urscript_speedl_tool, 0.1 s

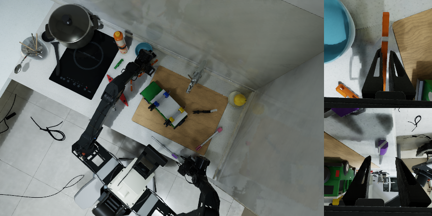R 114 1410 -82, -47 78 41, -65 1 -76, 34. L -61 1387 485, 34 87 36, 68 3 -73, 8. Camera 1458, 1 99 16, 100 -1 0

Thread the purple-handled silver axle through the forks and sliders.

speedl(in_tool([0.003, 0.005, 0.014, -0.04, 0.00, 0.01]), a=5) # right
rq_move(161) # right
speedl(in_tool([0.000, 0.000, 0.000, 0.00, 0.00, 0.00]), a=5) # left
rq_move(255) # left
